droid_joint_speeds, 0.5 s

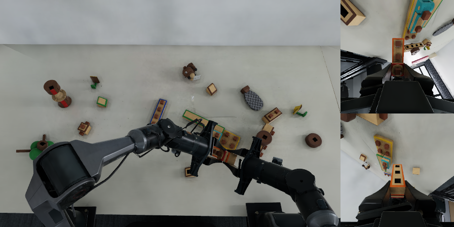R joints 0 54 -12 65 38 54, 185 -177 127, 47 54 -70, -88 33 -34, 31. L joints -53 110 -65 -80 34 -46, 195 -143 134, -8 -78 -62, 87 -35 34, 30. Camera 2 2 849, 42 1 -91, 1 -100 0

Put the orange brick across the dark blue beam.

[0.03, -0.02, 0.01, -0.02, -0.04, 0.14, 1.00, 0.00, 0.00, 0.00, 0.01, 0.00, -0.01, 1.00]
